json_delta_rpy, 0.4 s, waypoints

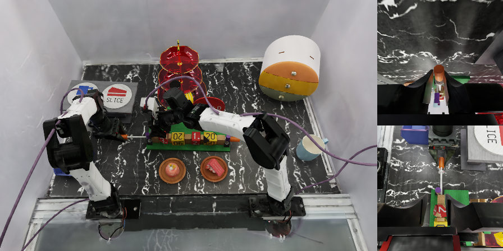R 274 164 133, 3 88 -48, 100 -4 0, 40. L 291 305 43, -2 -10 -99, 100 -4 -2, 20. Camera -189 3 940, 51 1 -86, -1 -100 -2

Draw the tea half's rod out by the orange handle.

{"right": {"position": {"x": 0.1, "y": 0.2, "z": 0.3}, "rotation": {"roll": -0.2, "pitch": -0.1, "yaw": 0.3}, "grip": 0.43}, "left": {"position": {"x": 1.8, "y": 7.6, "z": 5.0}, "grip": 0.11}}
